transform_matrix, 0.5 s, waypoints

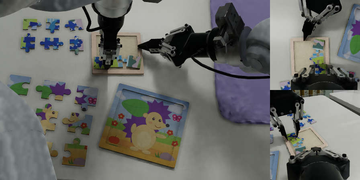R 626 48 13, 39 73 -57, 88 -47 0, 0. L 586 124 17, 0 0 -100, -100 2 0, 30. Camera 6 195 851, 52 -13 -85, -7 -99 11
right matrix: 0.271 0.880 0.389 0.626 0.497 -0.474 0.727 0.048 0.824 -0.004 -0.566 0.013; gripper: 0.000
left matrix: -0.020 -1.000 0.002 0.586 -1.000 0.020 -0.003 0.124 0.003 -0.002 -1.000 0.017; gripper: 0.030

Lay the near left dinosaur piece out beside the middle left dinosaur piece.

right matrix: 0.276 0.879 0.388 0.626 0.501 -0.476 0.723 0.046 0.820 -0.005 -0.572 0.011
left matrix: -0.020 -1.000 0.001 0.586 -1.000 0.020 -0.003 0.126 0.003 -0.001 -1.000 0.022; gripper: 0.021
